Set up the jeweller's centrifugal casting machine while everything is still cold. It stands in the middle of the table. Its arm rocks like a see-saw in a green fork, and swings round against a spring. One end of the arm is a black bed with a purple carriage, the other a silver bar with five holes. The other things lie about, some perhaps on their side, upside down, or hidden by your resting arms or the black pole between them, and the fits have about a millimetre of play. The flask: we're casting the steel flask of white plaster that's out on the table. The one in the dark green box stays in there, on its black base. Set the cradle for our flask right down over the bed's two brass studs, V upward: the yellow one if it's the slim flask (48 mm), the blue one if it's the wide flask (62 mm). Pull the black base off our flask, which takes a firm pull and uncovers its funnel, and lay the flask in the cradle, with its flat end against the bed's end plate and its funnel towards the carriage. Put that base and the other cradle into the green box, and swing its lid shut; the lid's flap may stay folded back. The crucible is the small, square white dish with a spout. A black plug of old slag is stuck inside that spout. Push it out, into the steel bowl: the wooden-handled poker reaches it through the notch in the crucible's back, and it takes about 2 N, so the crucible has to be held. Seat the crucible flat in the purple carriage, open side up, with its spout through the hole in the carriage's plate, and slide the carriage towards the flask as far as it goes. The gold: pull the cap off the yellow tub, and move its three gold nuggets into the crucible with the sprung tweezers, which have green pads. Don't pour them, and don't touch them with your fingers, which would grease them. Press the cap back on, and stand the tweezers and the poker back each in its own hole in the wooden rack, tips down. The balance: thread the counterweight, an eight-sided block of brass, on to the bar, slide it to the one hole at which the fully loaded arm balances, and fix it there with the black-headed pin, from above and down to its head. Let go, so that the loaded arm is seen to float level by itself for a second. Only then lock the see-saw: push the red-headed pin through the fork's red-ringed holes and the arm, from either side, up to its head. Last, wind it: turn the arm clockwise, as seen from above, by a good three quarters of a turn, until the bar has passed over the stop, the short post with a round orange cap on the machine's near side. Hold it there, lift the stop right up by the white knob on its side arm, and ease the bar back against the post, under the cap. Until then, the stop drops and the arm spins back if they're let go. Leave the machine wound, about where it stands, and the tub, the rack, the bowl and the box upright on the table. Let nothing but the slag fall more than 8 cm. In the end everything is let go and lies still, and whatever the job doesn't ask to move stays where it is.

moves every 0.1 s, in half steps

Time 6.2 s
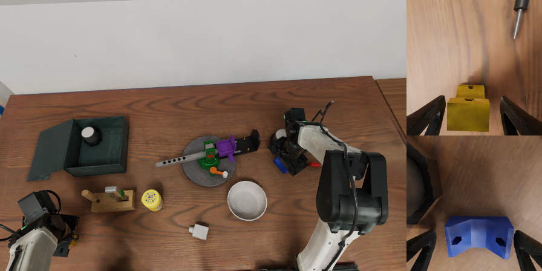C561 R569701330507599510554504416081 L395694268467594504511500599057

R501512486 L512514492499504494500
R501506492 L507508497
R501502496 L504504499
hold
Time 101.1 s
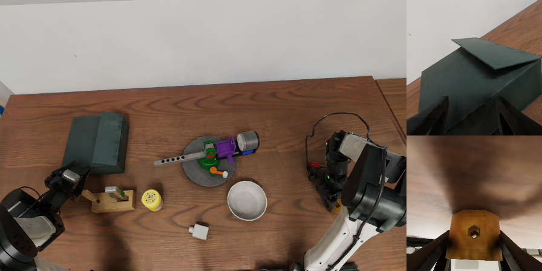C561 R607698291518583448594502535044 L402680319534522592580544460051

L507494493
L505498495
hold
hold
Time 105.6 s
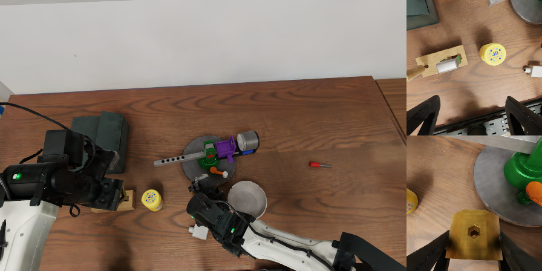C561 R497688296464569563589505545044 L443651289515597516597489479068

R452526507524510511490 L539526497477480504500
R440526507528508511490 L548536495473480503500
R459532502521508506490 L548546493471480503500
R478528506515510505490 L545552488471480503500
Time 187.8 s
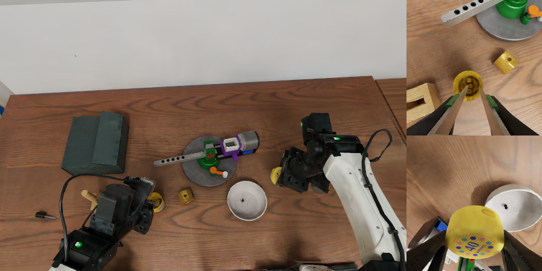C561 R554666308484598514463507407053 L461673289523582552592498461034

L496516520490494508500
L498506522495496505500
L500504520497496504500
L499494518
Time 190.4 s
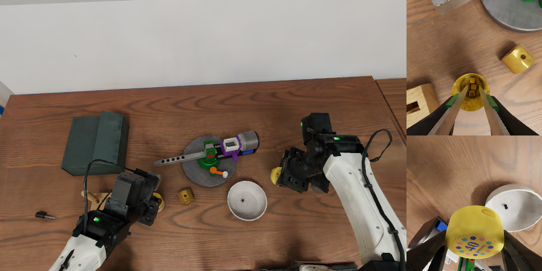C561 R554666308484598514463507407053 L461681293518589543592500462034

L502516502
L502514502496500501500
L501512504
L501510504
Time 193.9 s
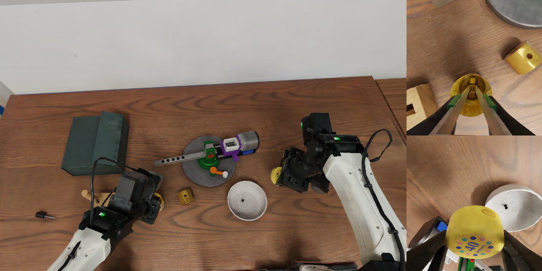C561 R554666308484598514463507407053 L461683294517589542593500463031

L493450495517498495500
L492450490515498495500
L492454488515498495500
L492454488515498495500
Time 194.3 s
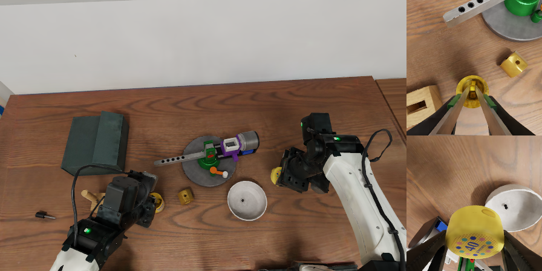C561 R554666308484598514463507407053 L461674292520583552593500463031

L490450488515498495500
L490448486515498495500
L501438496511498494500
L511426504508498491500
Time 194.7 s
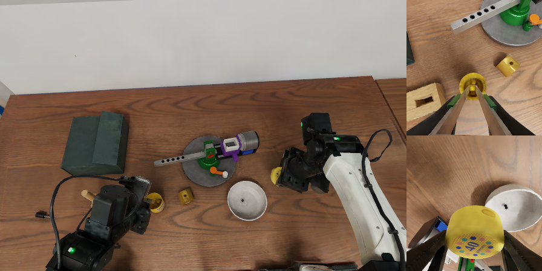C561 R554666308484598514463507407053 L459668289522580557593500464031

L542410534497490485500
L571400556488482477500
L574416571486478479500
L560440568487474481500
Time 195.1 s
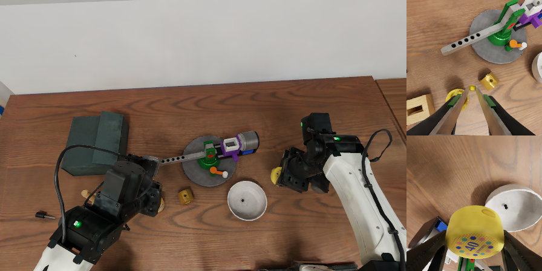C561 R554666308484598514463507407053 L469655297525581553595491470031

L549448562492474486500
L546450568496476489500
L545454576498478491500
L544460579499478494500
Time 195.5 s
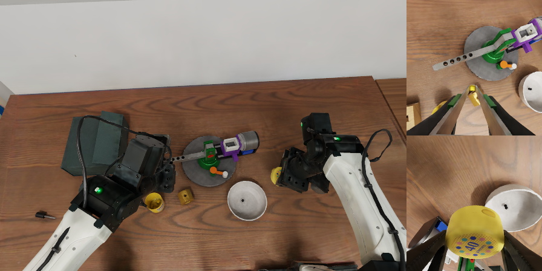C561 R554666308484598514463507407053 L477649308523582553597485481031

L546462578501478496500
L547464576500480498500
L545464576500480498500
L553468573501480496500
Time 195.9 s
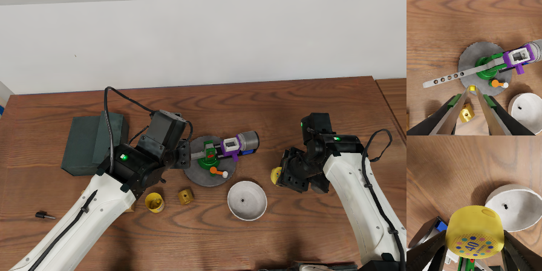C561 R554666308484598514463507407053 L485645320519583553598484490031

L560472568503480494500
L560476558503480494500
L564484549501480492500
L573488544502480490500
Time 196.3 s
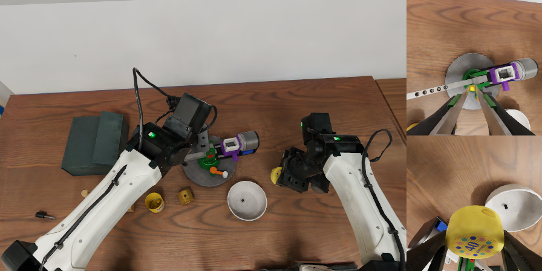C561 R554666308484598514463507407053 L496642328517582555598481498031

L574492540502482490500
L577498533502482490500
L580500529502482490500
L582500528502482490500
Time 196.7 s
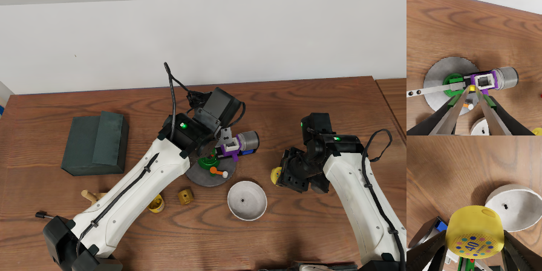C561 R554666308484598514463507407053 L509642332517581557597477504031

L574510526501482492500
L562518526501484494500
L541518520500488498500
L523526517498490502500
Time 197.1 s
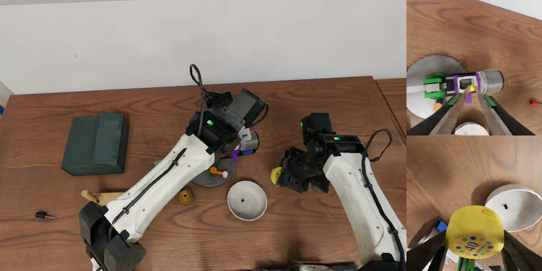C561 R554666308484598514463507407053 L519645334516581557596474510031

L512528514497494506500
L507528516497496506500
L506522511497498506500
L506520511
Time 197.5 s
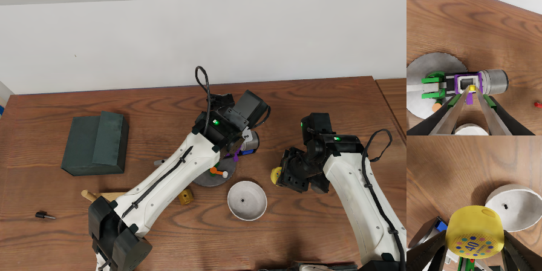C561 R554666308484598514463507407053 L519649335514582555596476512031

L508516512499498504500
L508520512
L508524512499498506500
L508526512497500506500
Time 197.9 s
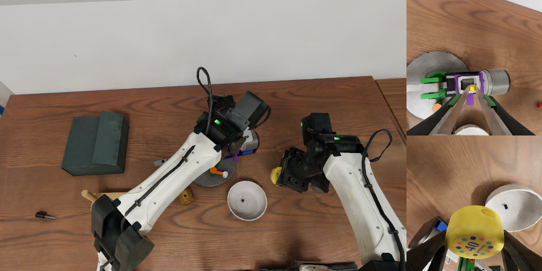C561 R554666308484598514463507407053 L519651335512583554596477513031

L508524512
L508518510
L506508509
L506506509
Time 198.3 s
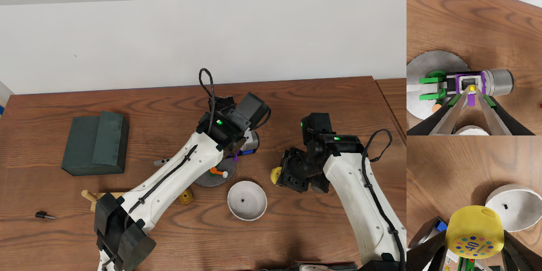C561 R554666308484598514463507407053 L519653336512584554597478513031

L506506509
L506506509
L505506507
L501504504
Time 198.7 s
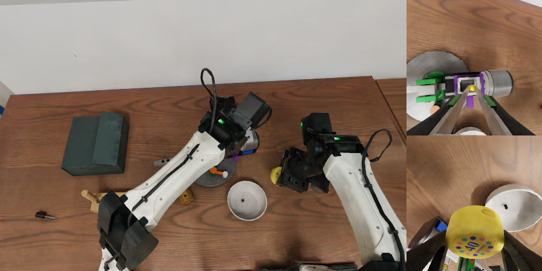C561 R554666308484598514463507407053 L520654336511584553597478513031

hold
hold
hold
hold
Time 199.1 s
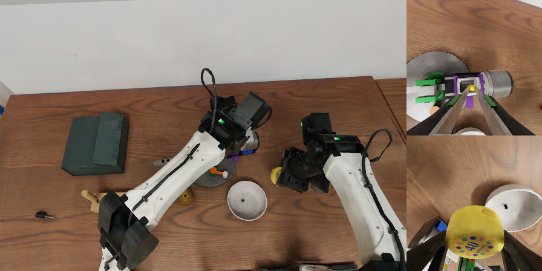C561 R554666308484598514463507407053 L520654337511584554597478513031

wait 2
L500506500500500502500
L498510500497500504500
L498516500
L498518500497500504500
L498518500495500503500
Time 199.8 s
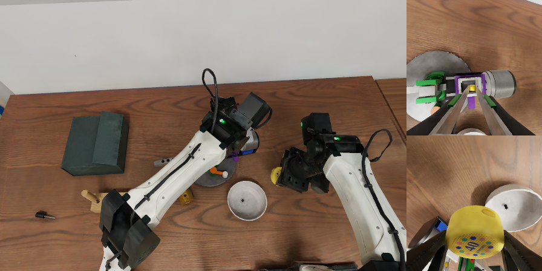C561 R554666308484598514463507407053 L520655337510584553597480514031

L500522500495500505500
L500526500495500505500
L502522500
L502518498497500504500
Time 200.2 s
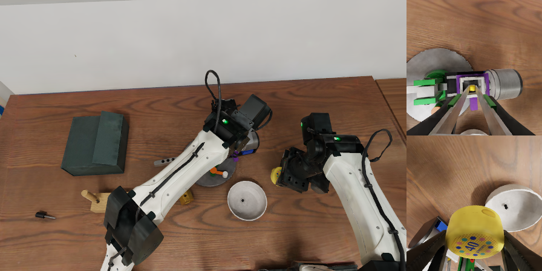C561 R554666308484598514463508407053 L520658337508586551597482514031

L502520498
L502518498
L503518496495502503500
L505520497
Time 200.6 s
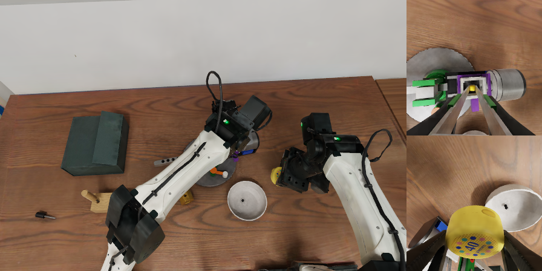C561 R554666308484598514463508407053 L520660337507586550598484514031

L505518497
L503512496
L503506494
L503504494
L503504494
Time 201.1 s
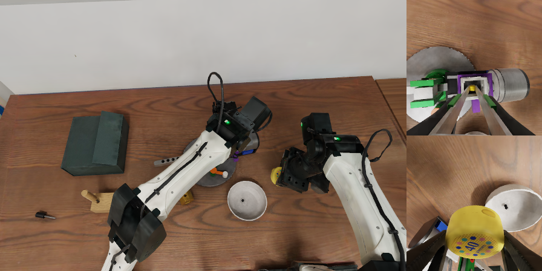C561 R554666308484598514463508407053 L520662337506587550598485515031

L503504494498502500514
L503504496
L503504496498502500496
L503504496498502500489
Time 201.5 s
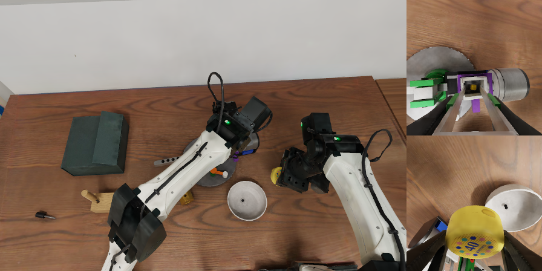C561 R554666308484598514463508407053 L520662337506587550598485514037

L503504496498500500494
L501504496
L501504496
L500504498
L498504498
L498504500
L498504500
hold
L498504500
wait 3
L498486498502500498500
L496468497505500497500
L495452495507500493500
L493436495510500492500
L491420492512500490500
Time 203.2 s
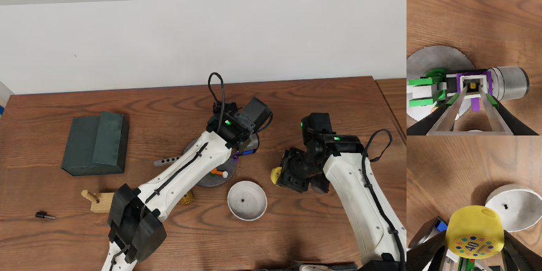C561 R554666308484598514463508407053 L521662336507587549598485514034

L490406490515500486500
L468400476515502486500
L446406461514504490500
L453422467512506492500
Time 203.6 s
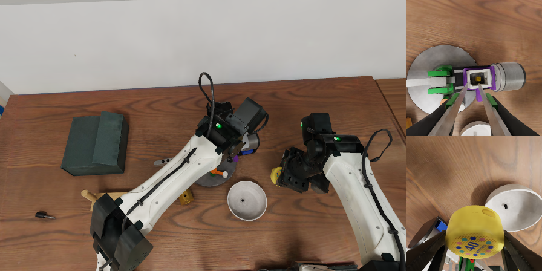C561 R554666308484598514463508407053 L516655332509586551598482513034

L449432466509508494500
L443446459507510497500
L434452451504512499500
L429446454509514498500
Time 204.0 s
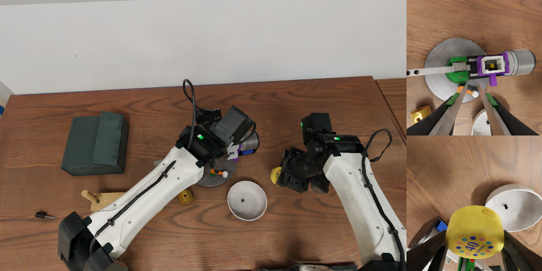C561 R554666308484598514463508407053 L508652323510586549598483508034

L427446454511516498500
L427452454510516500500
L429460454513520498500
L429466454514522499500
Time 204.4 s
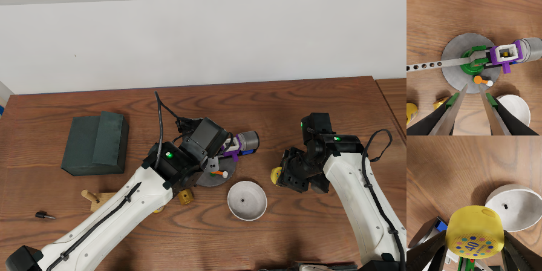C561 R554666308484598514463508407053 L497650315514585550599484501034

L430470452514522501500
L430472452514526501500
L430478452516528501500
L431482455516528501500
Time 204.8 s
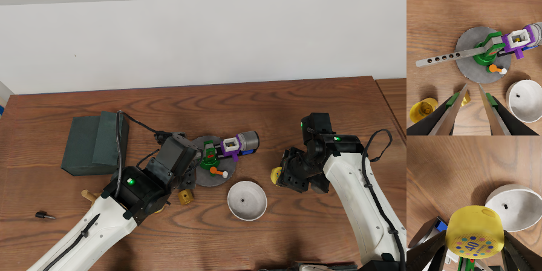C561 R554666308484598514463508407053 L485649306518583552598485490034

L435488455518528501500
L435494455520528502500
L439500456520526504500
L441506458521524506500
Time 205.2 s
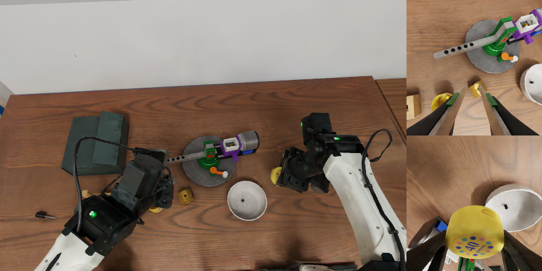C561 R554666308484598514463508407053 L474652298523580556597487478034

L442514461523522508500
L442520463523518508500
L447520468523516508500
L456516475521514508500
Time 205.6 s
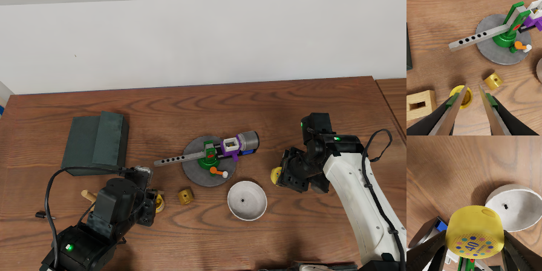C561 R554666308484598514463508407053 L464658292523576561596493472034

L465514481517514509500
L474510485515512507500
L479504490513512505500
L489502496509508504500
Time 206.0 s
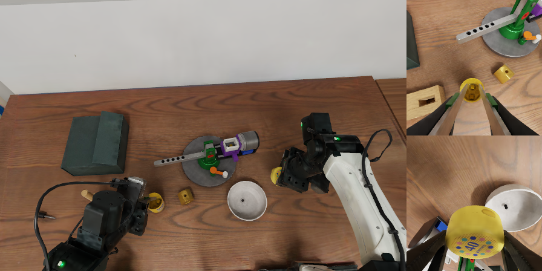C561 R554666308484598514463508407053 L459662289523574563595498469034

L496502501506508503500
L499504504502506502500
L499504506
L499506508500504502500
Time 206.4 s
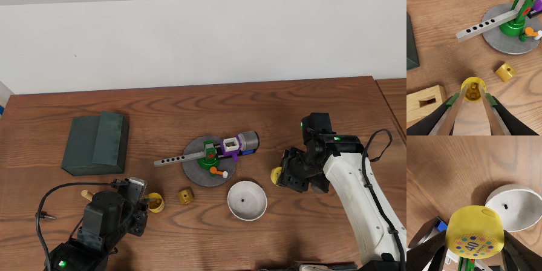C561 R554666308484598514463508407053 L459664289523575563594500466034

L499508506
L499504506
L499496506
L497492506
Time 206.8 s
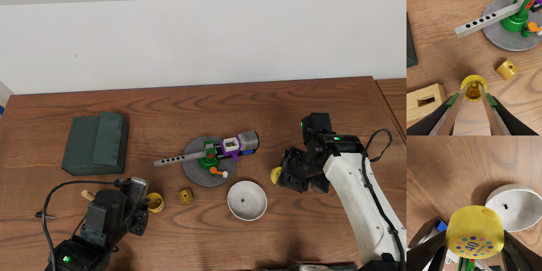C561 R554666308484598514463508407053 L459666289522576561594500466034

L497490504
L499490504
L499490504
L499490504
L499492504
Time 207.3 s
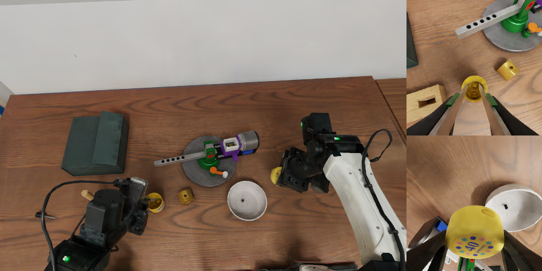C561 R554666308484598514463508407053 L458666289522576561594500466034

L500496502
L500496500
hold
hold
hold
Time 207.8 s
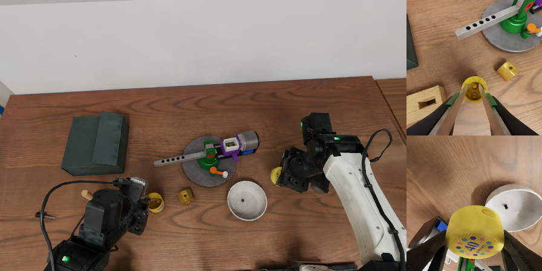C561 R554666308484598514463508407053 L459666289523575561594500465034

hold
hold
hold
L508510514489506506500
L516522525480512510500
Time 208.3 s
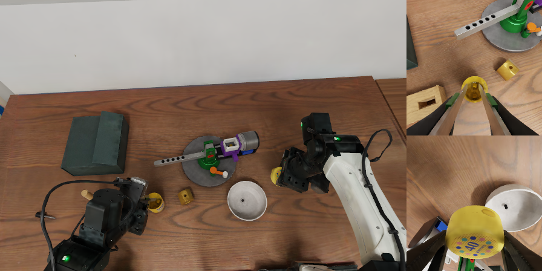C561 R554666308484598514463508407053 L459666289523576561594500465034

L517530530478512510500
L515522529484510507500
L510500522495506503500
L510496522498504502500
